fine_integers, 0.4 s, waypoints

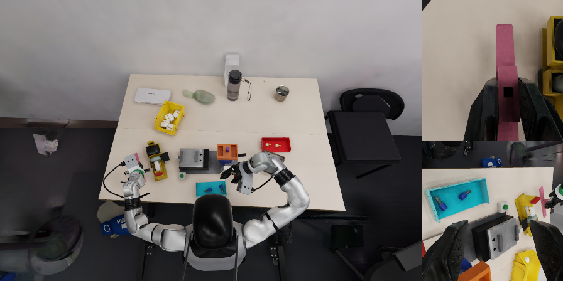R 205 -59 230, -19 65 -74, 14 76 64, 56. L 337 365 68, 66 28 -69, 37 -93 -2, 16. Camera 2 0 1058, 41 0 -91, -4 -100 -2
20491,-5926,22967,-1014,-27311,-10155,5575,33676,36461,6813,-27031,-5112,-11423,1609

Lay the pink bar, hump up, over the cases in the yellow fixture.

20489,-5925,22955,-1013,-27313,-10141,5640,35298,31006,12461,-29112,-1879,-10338,88
